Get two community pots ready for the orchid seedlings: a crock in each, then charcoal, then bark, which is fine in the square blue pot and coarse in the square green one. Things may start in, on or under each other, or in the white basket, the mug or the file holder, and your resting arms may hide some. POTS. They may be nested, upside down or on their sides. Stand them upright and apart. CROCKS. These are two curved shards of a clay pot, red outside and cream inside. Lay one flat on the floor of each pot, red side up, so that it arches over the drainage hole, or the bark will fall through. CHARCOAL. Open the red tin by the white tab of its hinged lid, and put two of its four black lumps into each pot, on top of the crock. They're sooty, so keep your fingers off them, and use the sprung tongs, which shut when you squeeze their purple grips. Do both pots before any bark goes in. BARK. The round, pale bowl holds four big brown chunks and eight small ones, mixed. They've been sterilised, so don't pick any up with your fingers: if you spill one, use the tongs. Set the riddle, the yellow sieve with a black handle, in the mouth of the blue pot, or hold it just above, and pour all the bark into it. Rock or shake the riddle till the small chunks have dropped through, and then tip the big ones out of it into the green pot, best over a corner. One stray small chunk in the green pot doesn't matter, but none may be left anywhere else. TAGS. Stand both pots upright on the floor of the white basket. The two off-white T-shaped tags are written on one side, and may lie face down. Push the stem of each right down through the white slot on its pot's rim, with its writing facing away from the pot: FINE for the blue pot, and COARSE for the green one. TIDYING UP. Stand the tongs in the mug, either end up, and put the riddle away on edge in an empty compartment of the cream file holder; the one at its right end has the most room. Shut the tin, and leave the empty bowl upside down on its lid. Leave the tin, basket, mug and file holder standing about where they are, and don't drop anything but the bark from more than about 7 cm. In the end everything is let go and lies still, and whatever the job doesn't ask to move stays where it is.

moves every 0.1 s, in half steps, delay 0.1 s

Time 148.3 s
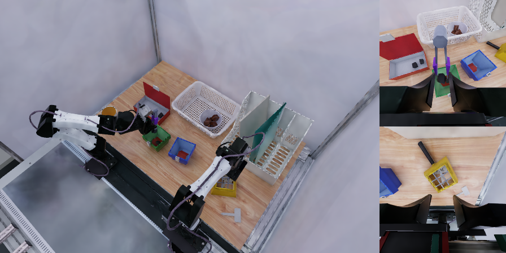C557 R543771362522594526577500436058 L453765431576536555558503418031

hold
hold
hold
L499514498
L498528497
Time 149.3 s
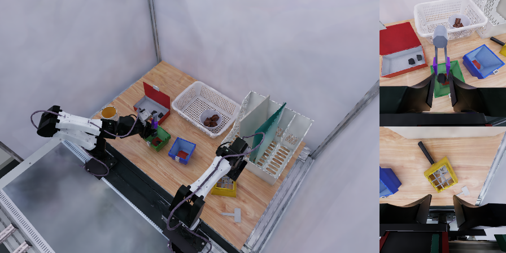C557 R543771362522594526577500436058 L452776430575537555558502419031

L508518497501498494490
L509512499502498492490
L504518499
L501520502
L503508501
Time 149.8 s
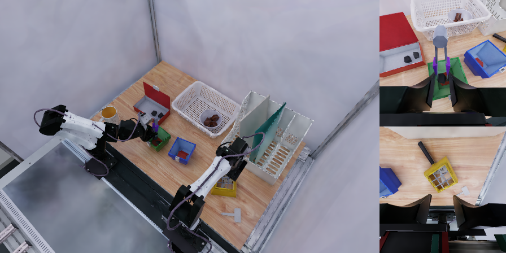C557 R543771362522594526577500436058 L452782429575537554558501419031

L506504501
L504506499
L501514502
L500518500
L501512502
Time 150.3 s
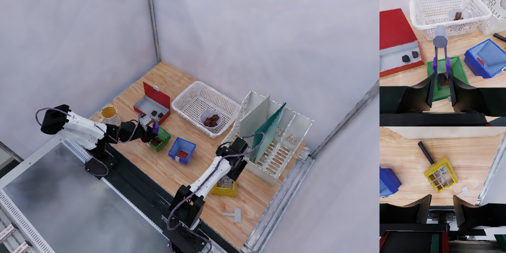C557 R543771362522594526577500436058 L452784429576535555558501419031

L501504502
hold
hold
hold
hold
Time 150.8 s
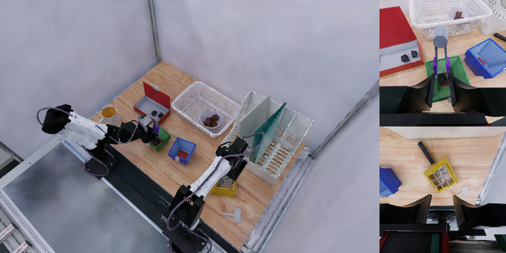C557 R543771362522594526577500436058 L453785429576535555558500419031

hold
hold
hold
L500502500499500503514
hold
